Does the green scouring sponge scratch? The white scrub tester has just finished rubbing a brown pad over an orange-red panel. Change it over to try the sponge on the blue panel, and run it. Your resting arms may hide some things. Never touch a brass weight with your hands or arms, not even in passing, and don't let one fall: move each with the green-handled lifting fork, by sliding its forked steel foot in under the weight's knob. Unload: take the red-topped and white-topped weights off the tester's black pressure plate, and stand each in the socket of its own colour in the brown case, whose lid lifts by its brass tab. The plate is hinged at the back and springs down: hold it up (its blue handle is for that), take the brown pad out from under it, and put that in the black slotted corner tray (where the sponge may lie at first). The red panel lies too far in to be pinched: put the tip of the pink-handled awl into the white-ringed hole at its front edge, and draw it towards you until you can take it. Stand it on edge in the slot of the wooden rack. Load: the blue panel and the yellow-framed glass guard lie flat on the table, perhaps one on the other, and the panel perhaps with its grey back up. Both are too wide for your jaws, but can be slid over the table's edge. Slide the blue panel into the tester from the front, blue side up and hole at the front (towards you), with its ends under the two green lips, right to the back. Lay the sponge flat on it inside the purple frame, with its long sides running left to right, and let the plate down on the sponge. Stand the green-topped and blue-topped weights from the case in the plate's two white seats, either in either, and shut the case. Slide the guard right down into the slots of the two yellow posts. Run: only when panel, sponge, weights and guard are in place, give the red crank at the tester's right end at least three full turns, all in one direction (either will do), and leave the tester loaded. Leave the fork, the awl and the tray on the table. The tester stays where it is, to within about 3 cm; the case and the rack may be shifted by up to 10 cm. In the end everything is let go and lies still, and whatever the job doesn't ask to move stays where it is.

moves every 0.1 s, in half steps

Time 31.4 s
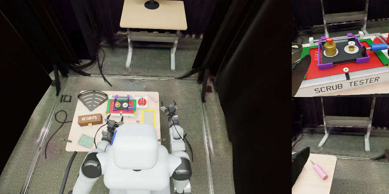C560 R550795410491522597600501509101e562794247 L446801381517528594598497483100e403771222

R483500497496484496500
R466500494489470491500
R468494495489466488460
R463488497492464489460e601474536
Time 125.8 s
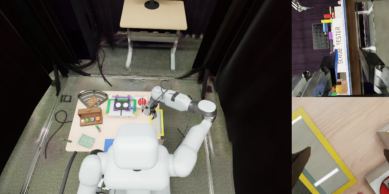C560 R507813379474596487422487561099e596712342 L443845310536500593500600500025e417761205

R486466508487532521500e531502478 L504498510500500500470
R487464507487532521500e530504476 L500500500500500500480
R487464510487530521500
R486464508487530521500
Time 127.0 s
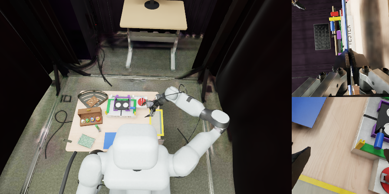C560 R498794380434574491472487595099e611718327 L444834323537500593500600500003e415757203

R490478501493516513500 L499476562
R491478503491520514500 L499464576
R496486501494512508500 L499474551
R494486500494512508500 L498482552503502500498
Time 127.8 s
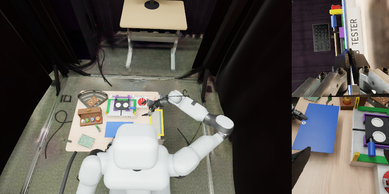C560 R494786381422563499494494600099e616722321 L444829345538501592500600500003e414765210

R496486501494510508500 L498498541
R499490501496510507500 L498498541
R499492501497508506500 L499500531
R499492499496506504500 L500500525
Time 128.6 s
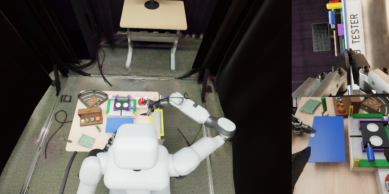C560 R492783381418558504503498600099e618723317 L444830355538500592499600500003e414771215

R500496503497504503500 L500498517
R501496504 L500498511
L500498506
R503498503
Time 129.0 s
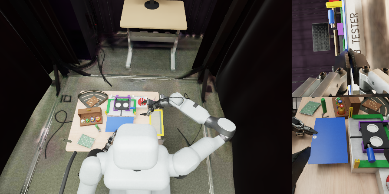C560 R492783381418557504504499600099e618723317 L444830357538500592499600500003e414772217

R503498503
R503500503 L500496503
L500496503
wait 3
L500498511
L500498523500502500498
L499500531
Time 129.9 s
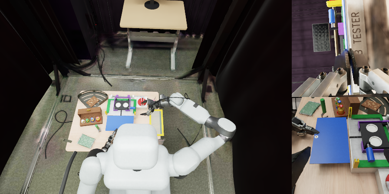C560 R492783381418557504505499600099e618723317 L444830360539500592500600500003e413773218

L499502531
L500504525
L500506520
L500506520
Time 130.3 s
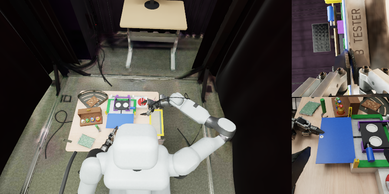C560 R492783381418557504505499600099e618723317 L444830365539500592500600500003e413776222

L500504520
L501500533
L502502545
L501500550
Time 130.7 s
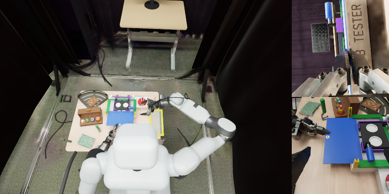C560 R492783381418557504505499600099e618723317 L444830372539500592499600500003e413779226

L501500544
L501500541
L501502544
L501502544
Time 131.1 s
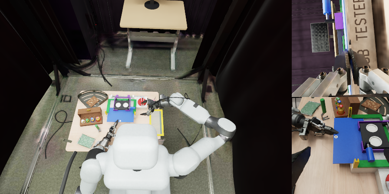C560 R492783381418557504505499600099e618723317 L444830380539500592499600500003e413783232

L501502544
L501502541
L501504541
L501504524500500500514
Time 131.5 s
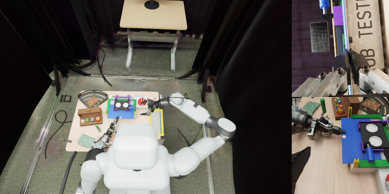C560 R492783381418557504505499600099e618723317 L444830388539500592500600501004e414786238

L501504510500500500514
L500504500500500500511
L501506499
L500506497
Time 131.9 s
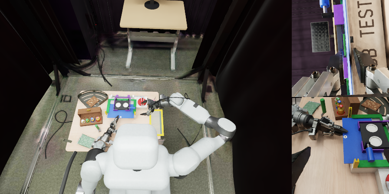C560 R492783381418557504505499600099e618723317 L444830389539499592500600501015e414787239

L500506497
L500504500
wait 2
L499500470
L500500439
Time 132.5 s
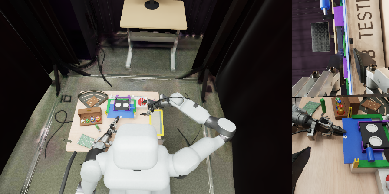C560 R492783381418557504505499600099e618723317 L445830385539499592500600501015e414786237

L498504446
L500504480487494504485
L504496501477488508485
L513486502476486507491
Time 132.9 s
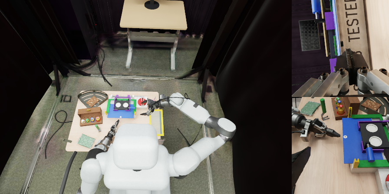C560 R492783381418557504505499600099e618723317 L446833381534512593496599488000e416783229

L513486502476484507500
L511488503473484507500
L511484503473486507500e506492486
L513484504474486508500e496496496
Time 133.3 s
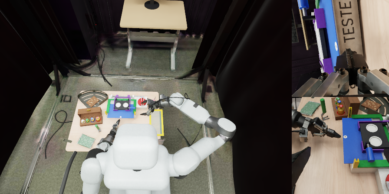C560 R492783381418557504505499600099e618723317 L447834381522534592493594467000e421782225

L521488502474488508500
L520484517487494504500
L512476536
L499490540e477516536
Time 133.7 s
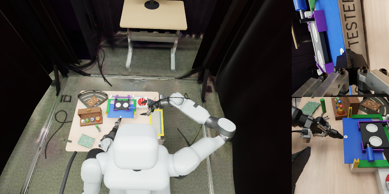C560 R492783381418557504505499600099e618723317 L449832385517542589492591459000e422784228

L501496538e475516538
L501500533
L501498527
L498500524
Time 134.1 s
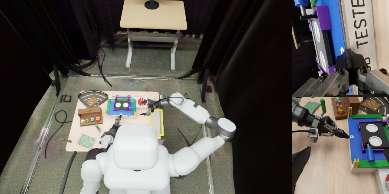C560 R492783381418557504505499600099e618723317 L449832391517542589492591459000e420787234

L501500524
L501500524
L501500521
L490484490499502499540
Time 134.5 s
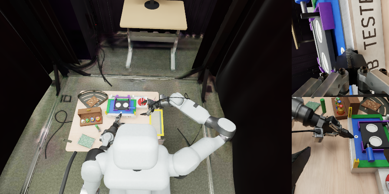C560 R492783381418557504505499600099e618723317 L449831394518542589492591459003e419788237

L482468459496506499540
L474458444494508500540e453462454
L458472446493514501540e438456462
L451484447490520501540
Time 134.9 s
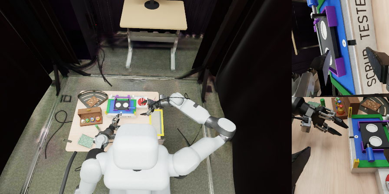C560 R492783381418557504505499600099e618723317 L445826384526546585489589455058e410781231

L437494447486518503540
L457494467491510503534
L457494467493510504521
L456494454486516503510
